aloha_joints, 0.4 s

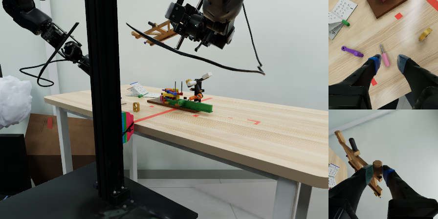R joints 4 62 -39 99 -8 -22 63, 223 -75 337, 23 91 34, 23 -39 89, 15. L joints 35 -59 30 108 -26 18 3, 181 187 87, 69 -23 -69, -50 -84 -22, 30. Camera -400 -547 230, 75 61 -25, 63 -77 0
[0.614, -1.038, 0.515, 1.893, -0.450, 0.321, 0.061, 0.31, 0.078, 1.074, -0.683, 1.728, -0.141, -0.383, 1.098, 0.16]

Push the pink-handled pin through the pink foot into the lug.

[0.501, -0.982, 0.505, 1.898, -0.595, 0.305, 0.369, 0.32, 0.078, 1.074, -0.683, 1.728, -0.141, -0.383, 1.098, 0.00]
